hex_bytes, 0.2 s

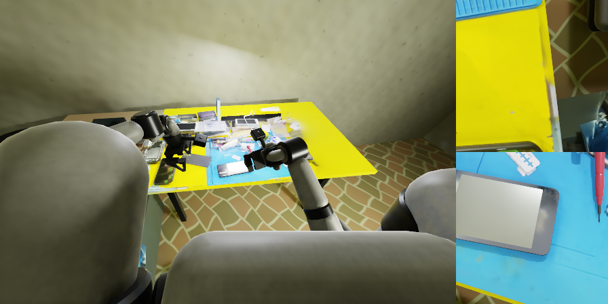R 117 494 442, -24 79 56, 91 -1 40, 89. L -162 469 417, 18 98 -1, -4 -1 -100, 89. Base. Camera 626, 0 71 70, 100 -1 0

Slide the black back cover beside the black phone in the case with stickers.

80080080080080080002580080080080080080003588180F7F2
